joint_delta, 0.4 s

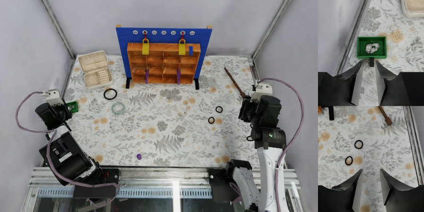R joints -8 40 50 -43 0 -2, 234 -340 240, 84 -12 -53, -13 -99 3, 30. L joints 39 75 27 21 21 12, 306 494 107, 87 26 -42, 27 -96 -4, 22. Camera -176 25 981, 50 0 -87, 0 -100 0

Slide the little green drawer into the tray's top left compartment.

R499504492473496522499 L512525463500505503499
